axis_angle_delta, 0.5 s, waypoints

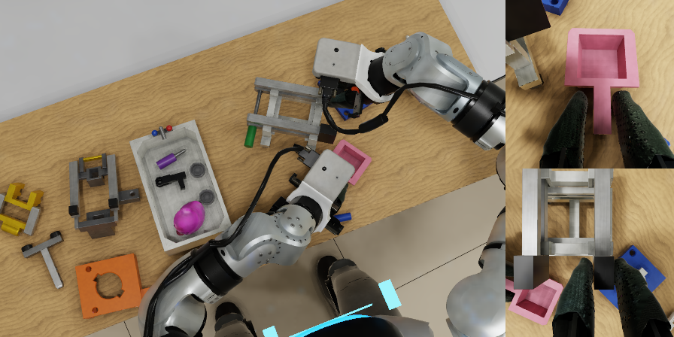R 348 -158 117, 27 41 -87, 83 -56 0, 14. L 243 -116 47, 37 -60 -71, -85 -52 -1, 19. Camera 85 78 951, 24 -10 -97, -38 -92 0

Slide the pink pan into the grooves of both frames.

right position: 0.0 0.0 0.0; rotation: 0.98 0.04 -0.20 0.1; gripper: 0.0
left position: -1.0 1.0 0.8; rotation: -0.26 -0.03 0.97 2.2; gripper: 0.0
